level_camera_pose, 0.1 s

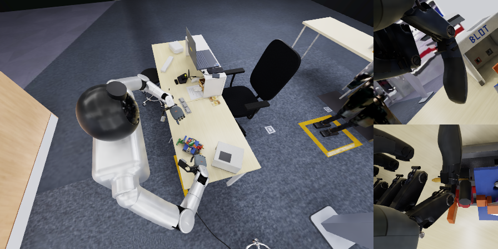R 34 1010 334, -34 94 2, 6 0 100, 38, tips 22 90 51, 6 152 133, -22 87 78, -43 102 82, -63 120 75. L -68 943 657, 36 93 -8, -36 22 91, 36, tips 20 -59 61, 15 -141 138, -18 -101 59, -38 -117 63, -56 -130 67. Camera 1081, 0 83 56, 100 0 0
R509753334466594502506500600038t500500500i500500500m500500500r500500500l500500500 L483736414536593492464522591036t500500500i500500500m500500500r500500500l500500500

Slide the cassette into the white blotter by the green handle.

R509752334466594502506500600040 L482737416536593492464522591044i500501500
